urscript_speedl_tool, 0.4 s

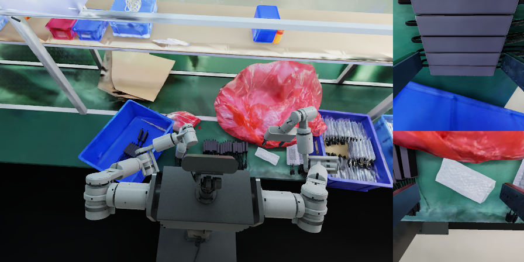R 484 1121 574, -1 100 5, 100 2 -4, 94. L -91 1234 568, -21 98 0, -5 -1 -100, 93. Camera 1275, 2 86 51, 100 -2 0

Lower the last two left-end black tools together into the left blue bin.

speedl(in_tool([0.000, 0.000, 0.000, 0.00, 0.00, 0.00]), a=5) # right
rq_move(0) # right
speedl(in_tool([-0.001, -0.002, 0.003, 0.01, -0.01, 0.00]), a=5) # left
rq_move(93) # left
